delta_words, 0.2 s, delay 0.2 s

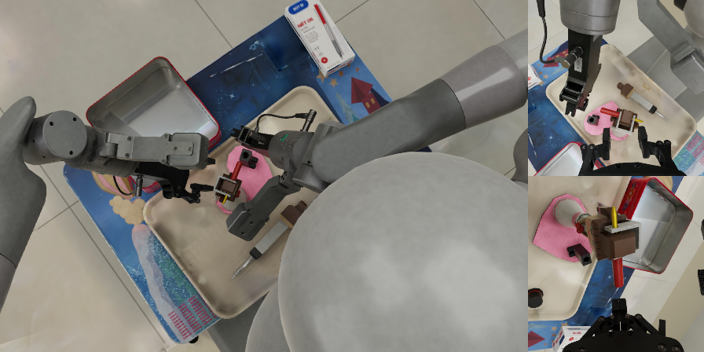R -24 1040 221, -40 88 26, -82 -47 33, 0. L -91 973 159, 68 73 -5, -6 -2 -100, 34. Camera 1241, 0 99 16, 100 0 0

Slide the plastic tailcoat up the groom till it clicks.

R right 34 down 18 away 6 tipaway 1 ccw 4 tipright 4 open 39 L right 27 up 34 near 7 tipnear 2 ccw 5 tipleft 4 open 14
